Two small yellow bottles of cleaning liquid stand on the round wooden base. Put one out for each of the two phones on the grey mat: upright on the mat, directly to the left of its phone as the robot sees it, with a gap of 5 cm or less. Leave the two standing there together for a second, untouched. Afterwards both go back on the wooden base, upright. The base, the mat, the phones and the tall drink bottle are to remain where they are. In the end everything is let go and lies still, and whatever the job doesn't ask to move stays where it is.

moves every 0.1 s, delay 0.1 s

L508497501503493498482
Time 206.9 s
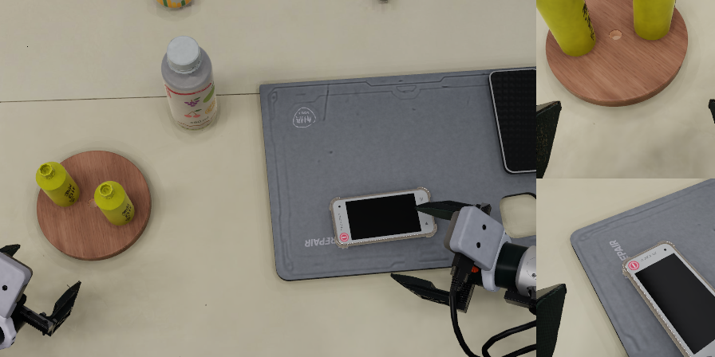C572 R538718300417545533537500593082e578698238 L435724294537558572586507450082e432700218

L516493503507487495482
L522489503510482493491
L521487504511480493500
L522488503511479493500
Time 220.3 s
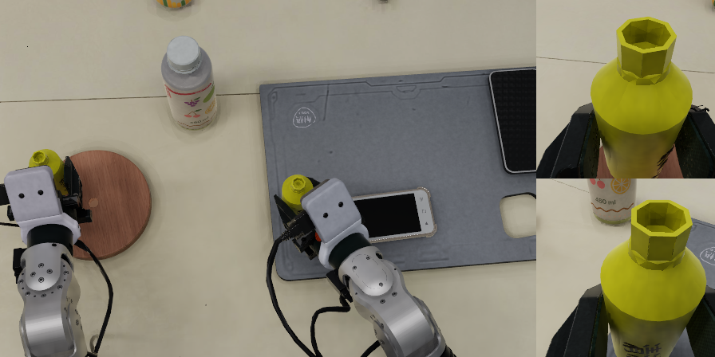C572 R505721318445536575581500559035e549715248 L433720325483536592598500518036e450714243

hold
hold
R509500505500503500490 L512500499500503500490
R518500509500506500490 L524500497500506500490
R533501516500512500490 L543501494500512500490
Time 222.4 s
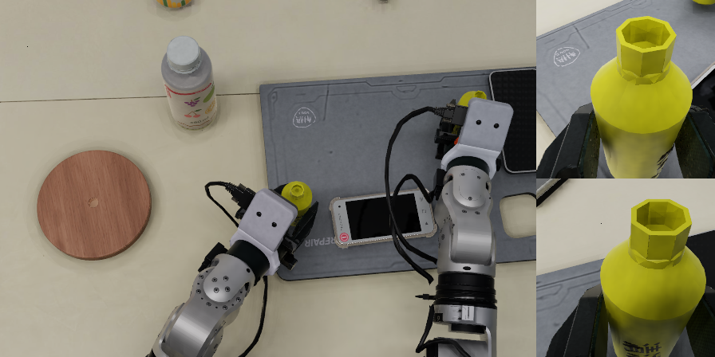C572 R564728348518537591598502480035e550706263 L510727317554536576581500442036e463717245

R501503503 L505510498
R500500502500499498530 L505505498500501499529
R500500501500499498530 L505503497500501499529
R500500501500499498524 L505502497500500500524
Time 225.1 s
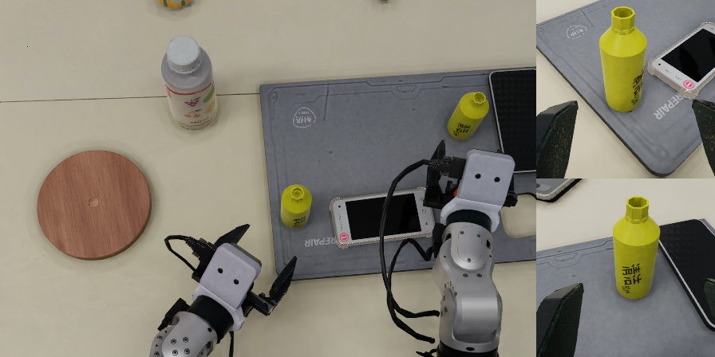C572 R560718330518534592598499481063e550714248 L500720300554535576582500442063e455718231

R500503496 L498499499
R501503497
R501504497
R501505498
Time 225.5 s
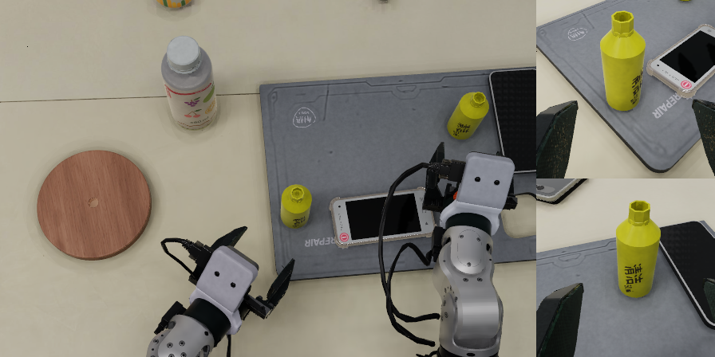C572 R560717329518534592598499482063e550715247 L499719299554535576582500442063e455718230

R501503498
R500502499
hold
hold
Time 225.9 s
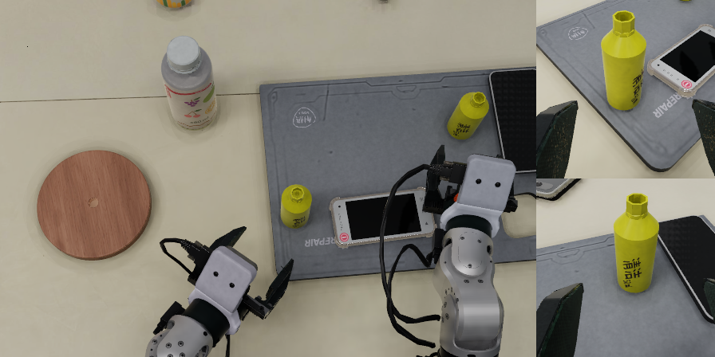C572 R560718328518535592598500481063e550715247 L499719299554535576582500442063e455718231

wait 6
R503506509 L505505508
R505512517 L510511516
R508519530 L517519527
R511521537499500498500 L522523533
R511520538 L523522533
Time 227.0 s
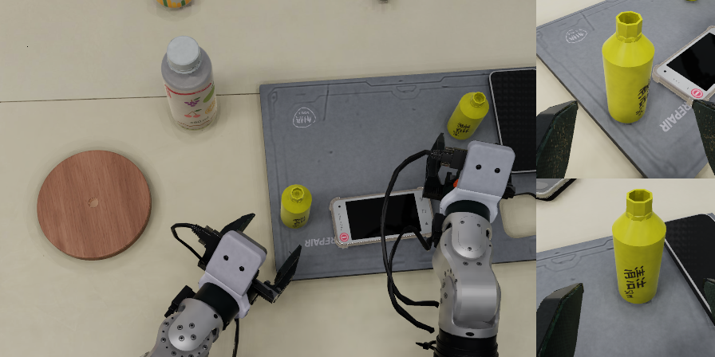C572 R561723335518535592598502480063e550713251 L502723306554535576582499442064e457718235

R511518534 L522519530
R508512526 L518513523
R507508520 L514508518
R505503511500500499460 L508504510501501501460
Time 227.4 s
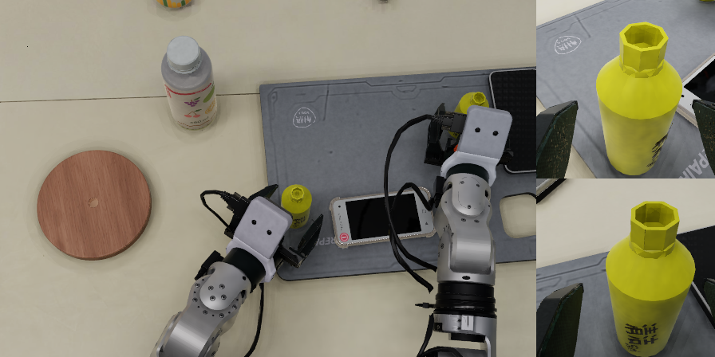C572 R563728347518536592598501480063e550707261 L509728316554536576582499443064e462718243

R505499505500500499460 L504500504501501501460
R503496502501500498460 L503498501502501501460
R502495502501500498466 L502498501502501501466
R502495502501500498466 L502497501501501500466
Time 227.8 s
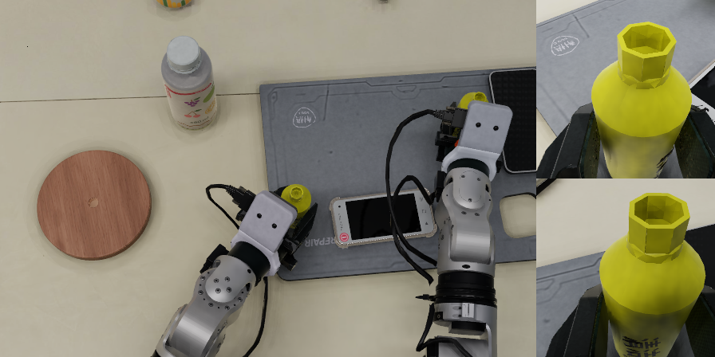C572 R564730348518537591598501480035e550705263 L510730317554536576582499442036e463718244

R501494503501500498466 L502497502501500500466
R501488503 L502491501
R500483502 L502486501
R500477501 L501478500
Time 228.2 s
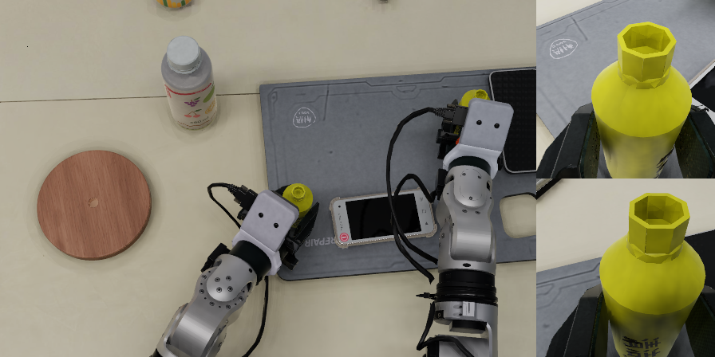C572 R564728349518536591598500480035e550705263 L510729317555536576581500442036e464717245

R500473501 L500473501
R500481500 L500481500
R498490500 L500491500
R499496501 L500497500
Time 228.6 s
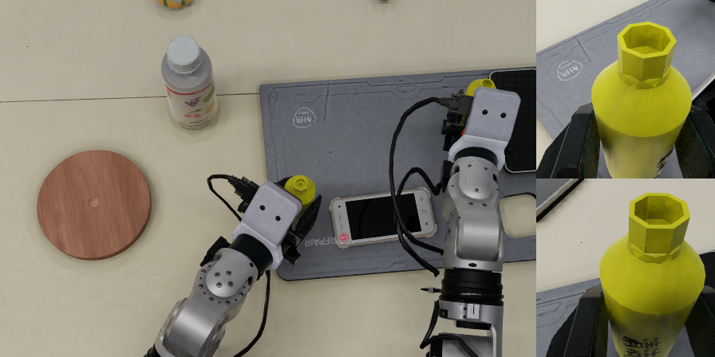C572 R565722349519536591598499481035e551704263 L511722317554536576581501442036e464717247

R500498501 L500497501
L500497501
L501496501
L501497500
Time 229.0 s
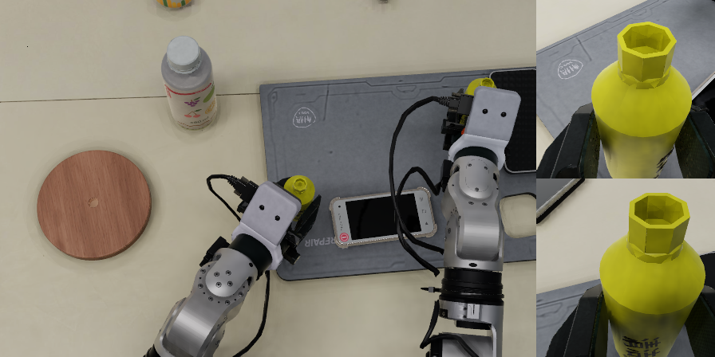C572 R564721349519536591598499481035e551704264 L510722317554536576581500442036e464717247

hold
hold
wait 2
R489500494500496500490 L488500502500497500490
R478500489500492500490 L477500504500494500490
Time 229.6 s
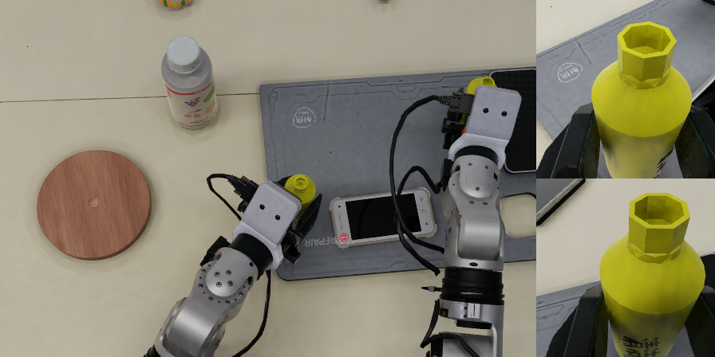C572 R564721349518536592598500481035e551705263 L510721318554535576582500442036e464717247

R459499481500484500490 L460500505500489500490
R445499476500478501490 L448500507499485500490
R436497471501473501490 L436498508500480500490
R431496469501469501490 L429498510500477500490
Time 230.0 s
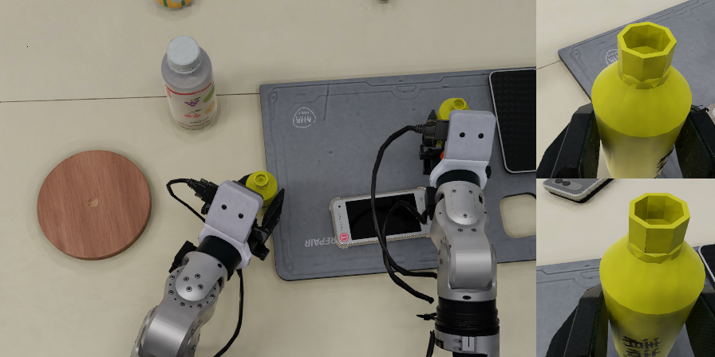C572 R552722341502536593600499498035e551710256 L496721319543535583589499454036e461717244

R429497467501468501490 L425499510500475500490
R430499466500468501490 L424498510500474500490
R432500466500470501490 L423499509500473501490
R434501465500471501490 L422500509499473501490
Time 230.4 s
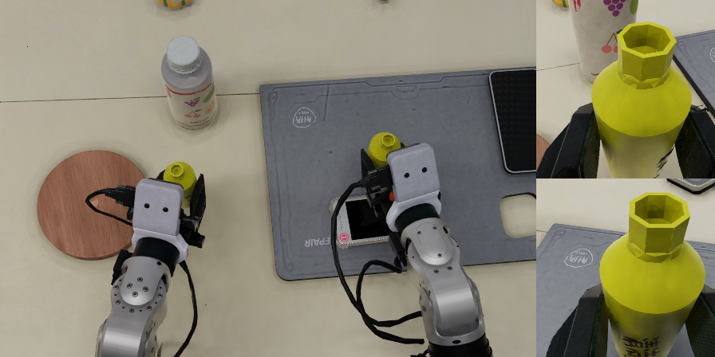C572 R529720329468535588594500535035e553713249 L471720322517535592598499483036e458718240

R443503469500478501490 L425502508499476501490
R453504474499485500490 L428502507499478501490
R467511481499492501490 L440502506500485501490
R477519485499497500490 L451502505500490501490
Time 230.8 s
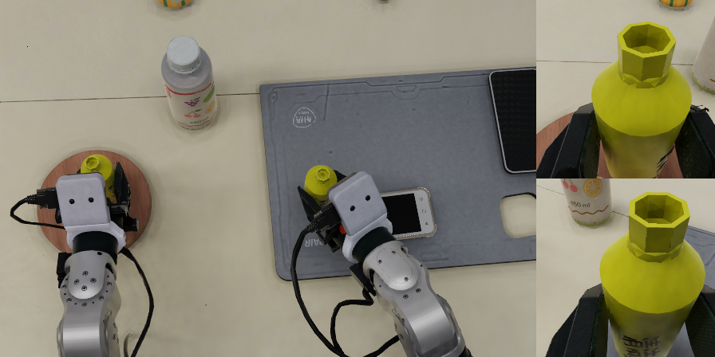C572 R511721319446535577582501557035e552714246 L446720324490535593599499510036e455717241

R488523492 L465510504500495501490
R494523496 L475516503
R498517498 L485520502
R498511498 L490522500
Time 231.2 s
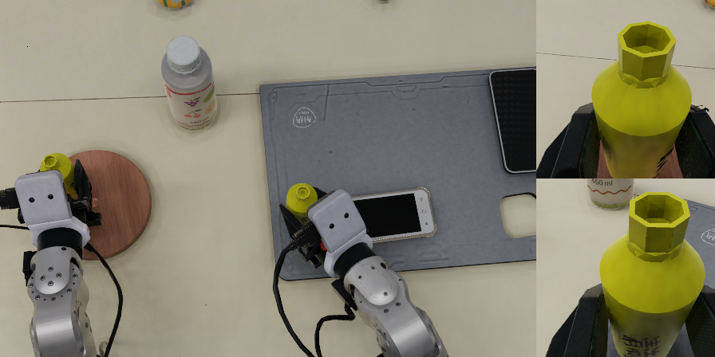C572 R507727317445535576581500559035e551716243 L436724325485535592599499516036e452716242

R498506498499500501530 L494515499
R499505498499500501530 L497509499
R499505497499500501524 L498504499499500501529
R499505497499500501505 L499504499499500501529
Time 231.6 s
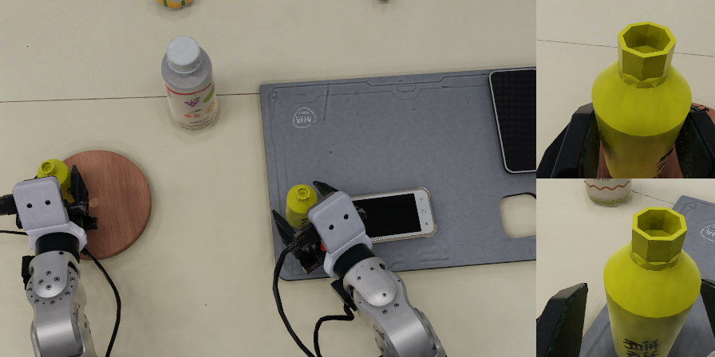C572 R507728317445535576581500558061e551716243 L434728325484535592598499517038e452716241

R499505497 L499503499499500501524
R499505497 L498503499499500501506
R499503498 L498503499
R500502499 L498503499
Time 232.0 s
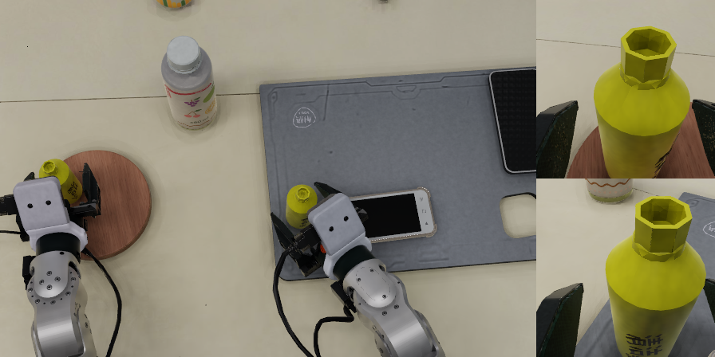C572 R507729316445535576581501558063e550716242 L434728325484535592598498518063e453716240

R500501499 L498502499
hold
hold
hold
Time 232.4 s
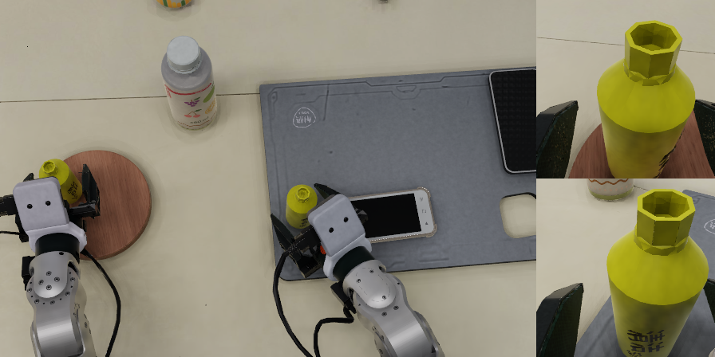C572 R507730316445535576581501558063e551716241 L434729325484535592598499517063e452716240

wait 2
R505498492 L503497489
R510497485 L505494478
R518493477 L514489470501502500500
R524489473 L521486469501503499500
R529483473 L532486473501509499500
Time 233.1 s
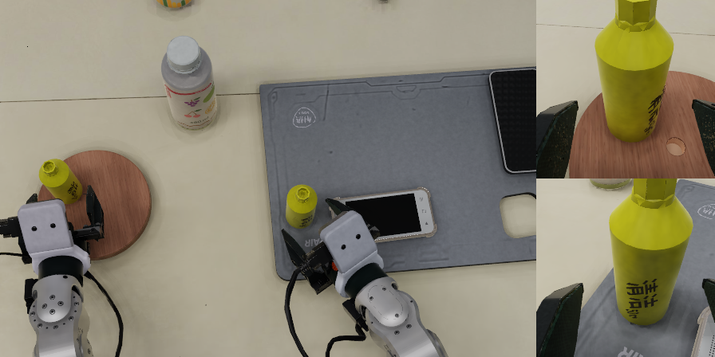C572 R511729310446536576582501558063e554716236 L436728317485537592599501516063e453717233

R531479477 L542487479501515499500
R534477482 L554489483501522499500
R536477485 L562490485501527499500
R532480489 L565491485501529499500
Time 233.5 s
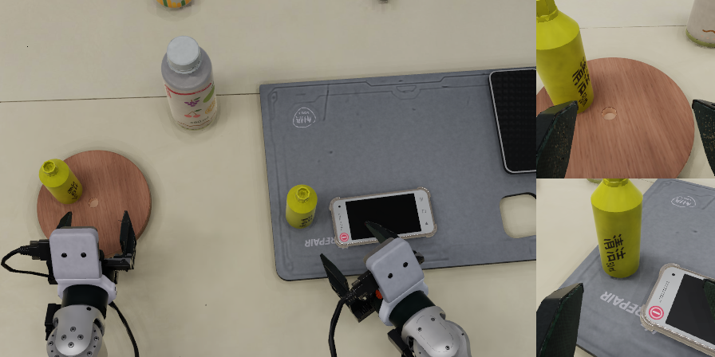C572 R523723302445536576581501558063e561713227 L451724310502536593600501498063e453718226

R527483492 L565492484500530499500
R516490496 L566493483499530499500
R509495498 L566494482499530499500
R504499499 L565494482499528499500
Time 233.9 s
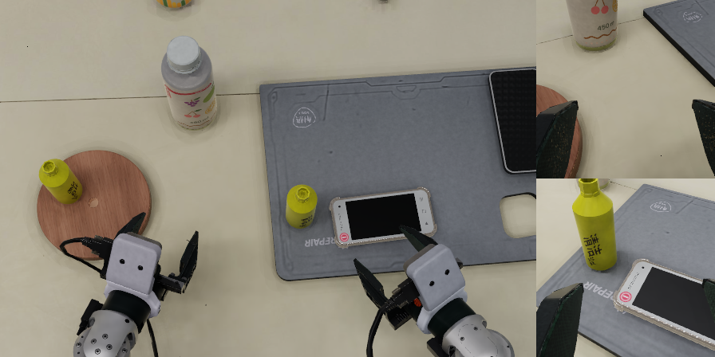C572 R531718300445534576581501558063e566711224 L473721306535535587593501462063e451716225

R503501499 L563495482499526499500
R503502499 L552496484499518499500
R502502499 L542498487498512499500
L524499492499505499500
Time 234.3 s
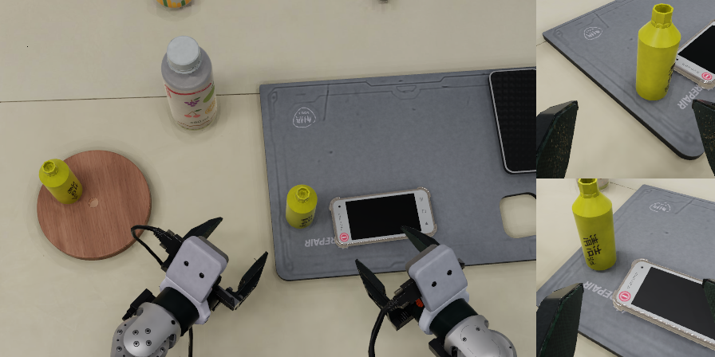C572 R531718299445534576581501558063e566710223 L494718301559535573578501437063e450716230

Re505497501 L510500496
Re505497501 L502500498
hold
hold
